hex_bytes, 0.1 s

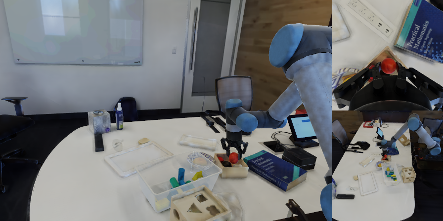R 387 571 955, 18 98 3, 80 -13 -58, 46. Camera 650, 2 34 94, 100 -6 0

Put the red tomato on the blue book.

8CE8CC7547E97E38E5EDD
